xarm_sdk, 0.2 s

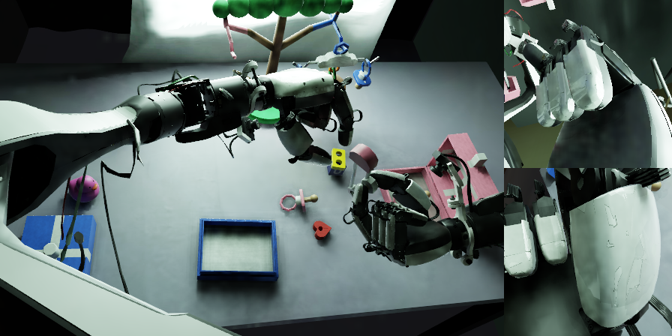R 319 -56 165, 75 63 20, 58 -78 25, 9, tips 16 89 75, 15 53 79, 21 74 13, 40 72 5, 56 71 -7. L 366 -8 188, -66 -66 -35, 62 -75 24, 28, tips 26 -96 78, 27 -42 80, 20 -73 15, 36 -72 4, 53 -71 -8. Camera -5 209 702, 54 -14 -83, -9 -99 11
right.set_servo_cartesian([319.4, -56.0, 164.6, 50.8, -71.1, 167.6])
right.set_gripper_position(83)
right.move_thumb(15.8, 88.7, 75.4)
right.move_index(15.4, 53.0, 78.7)
right.move_middle(21.3, 74.4, 13.0)
right.move_ring(39.5, 72.0, 4.7)
right.move_little(56.0, 71.1, -7.5)
left.set_servo_cartesian([366.2, -8.3, 187.7, 145.9, 64.6, 8.2])
left.set_gripper_position(250)
left.move_thumb(25.9, -96.0, 78.0)
left.move_index(27.3, -41.8, 80.3)
left.move_middle(19.9, -73.1, 15.2)
left.move_ring(36.0, -72.4, 3.9)
left.move_little(52.6, -71.0, -7.5)

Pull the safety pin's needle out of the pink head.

right.set_servo_cartesian([319.3, -56.0, 164.7, 50.7, -71.2, 167.6])
right.set_gripper_position(0)
right.move_thumb(15.8, 88.8, 75.4)
right.move_index(15.4, 52.9, 78.7)
left.set_servo_cartesian([360.8, -15.2, 186.7, 145.6, 63.9, 5.9])
left.set_gripper_position(215)
left.move_thumb(25.8, -96.5, 78.1)
left.move_index(27.3, -41.5, 80.4)
